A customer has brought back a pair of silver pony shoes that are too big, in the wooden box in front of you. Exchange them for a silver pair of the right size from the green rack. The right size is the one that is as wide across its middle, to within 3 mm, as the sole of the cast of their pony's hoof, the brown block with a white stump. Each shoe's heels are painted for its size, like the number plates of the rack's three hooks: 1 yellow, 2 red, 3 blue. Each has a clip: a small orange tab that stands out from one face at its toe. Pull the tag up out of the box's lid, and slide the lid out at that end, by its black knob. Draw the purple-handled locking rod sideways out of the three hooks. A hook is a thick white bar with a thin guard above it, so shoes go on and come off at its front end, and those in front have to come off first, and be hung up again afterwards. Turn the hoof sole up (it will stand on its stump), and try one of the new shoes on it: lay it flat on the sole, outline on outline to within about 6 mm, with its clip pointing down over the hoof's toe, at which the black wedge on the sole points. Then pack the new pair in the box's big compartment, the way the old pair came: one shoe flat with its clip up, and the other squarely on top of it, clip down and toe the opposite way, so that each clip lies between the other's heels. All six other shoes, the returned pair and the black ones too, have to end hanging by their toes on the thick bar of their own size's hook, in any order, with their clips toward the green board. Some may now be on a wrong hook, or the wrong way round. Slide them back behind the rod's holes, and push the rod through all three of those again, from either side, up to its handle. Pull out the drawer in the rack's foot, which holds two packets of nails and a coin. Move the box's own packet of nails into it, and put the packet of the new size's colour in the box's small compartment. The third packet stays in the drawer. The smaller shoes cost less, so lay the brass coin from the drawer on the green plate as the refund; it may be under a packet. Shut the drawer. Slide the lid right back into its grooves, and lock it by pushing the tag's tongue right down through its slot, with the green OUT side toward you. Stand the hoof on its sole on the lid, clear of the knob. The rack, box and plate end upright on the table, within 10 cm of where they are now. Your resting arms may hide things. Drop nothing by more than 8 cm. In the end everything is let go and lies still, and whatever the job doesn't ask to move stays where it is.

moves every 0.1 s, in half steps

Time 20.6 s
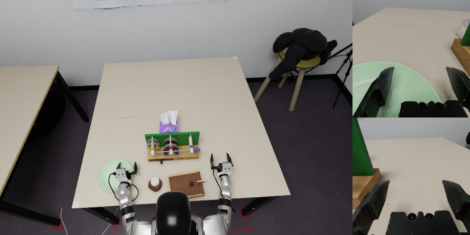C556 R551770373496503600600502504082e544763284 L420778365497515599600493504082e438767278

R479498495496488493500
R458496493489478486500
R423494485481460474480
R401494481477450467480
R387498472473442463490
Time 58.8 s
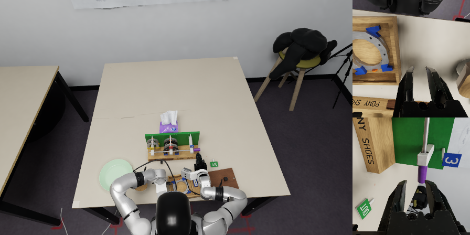C556 R519756365494531595497405530028e558738305 L470775328500600500402500483019e432715312

R501482504510508504500
R501482504508502500500
R499484501507500502500
R496484501507498502500
R496484501507498502500
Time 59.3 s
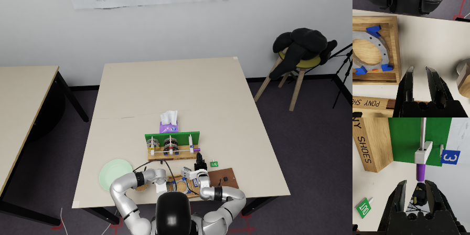C556 R519755365496529596498404529028e557739305 L470775328500600500401500483019e432715312

R496486501506498503500
R497490500
R499496501
hold
hold
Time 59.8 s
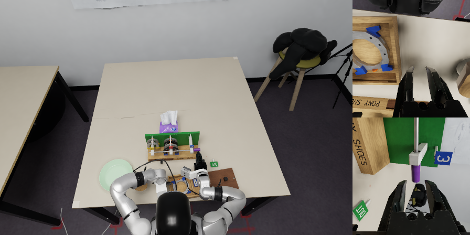C556 R519754365495527596499404527028e557739305 L470775328500600500401500483019e432715312

hold
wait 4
R500504517
R498510535
R496514542499502499500
R496514540
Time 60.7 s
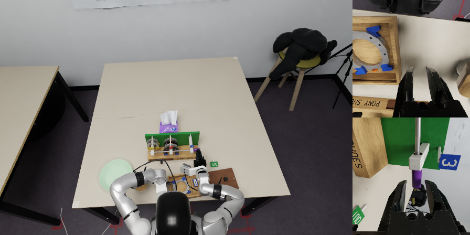C556 R519755371496526596499403526028e555740306 L470775328500600500401500483019e432715312

R498508532
R499506525
R495502515
R496500507
R494498503
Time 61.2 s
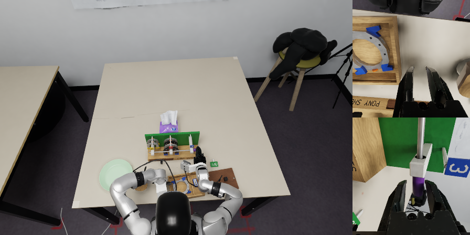C556 R519757375497526596498404526028e554740307 L470775328500600500401500483019e432715312

R496496501
R496498501
R496498501
R496498501500498503472
R497500500500500500472
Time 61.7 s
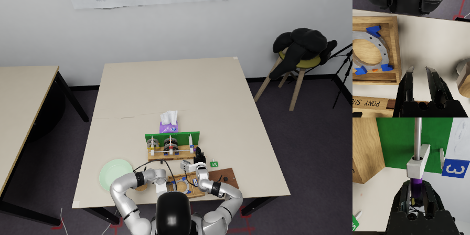C556 R519756375496526597499403526016e554740307 L470775328500600500401500483019e432715312

R499502499499500501485
R499502499500500500485
R499502499500498500486
hold
hold
